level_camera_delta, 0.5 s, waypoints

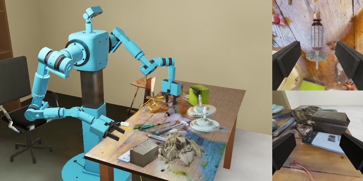R -92 768 1379, 89 33 -31, -34 3 -94, 72. L 245 760 1842, 0 100 0, -70 0 71, 56. Camera 864, 0 34 94, 100 0 0

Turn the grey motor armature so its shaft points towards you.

R500500500 L503575497500500500500
